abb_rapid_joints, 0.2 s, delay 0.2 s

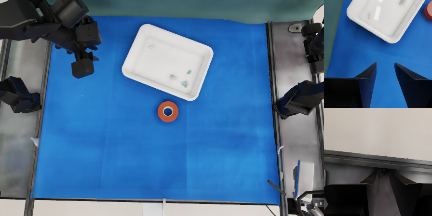R joints -61 87 38 -34 17 64, 213 -589 11, 2 -31 -95, -100 -10 1, 19. L joints 19 75 58 -52 8 20, 139 211 143, 8 -37 -93, -98 -20 -1, 34. Camera -162 10 791, 20 -3 -98, 1 -100 3
T_ROB_R: MoveAbsJ [-60.9,86.8,38.4,-34.2,16.6,64.0], vmax, fine, tool0;
T_ROB_R: g_MoveTo 19.0;
T_ROB_L: MoveAbsJ [19.2,74.9,58.1,-52.3,7.9,20.4], vmax, fine, tool0;
T_ROB_L: g_MoveTo 33.5;

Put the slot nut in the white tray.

T_ROB_R: MoveAbsJ [-61.1,86.1,38.6,-35.1,16.2,64.1], vmax, fine, tool0;
T_ROB_R: g_MoveTo 7.7;
T_ROB_L: g_MoveTo 33.3;
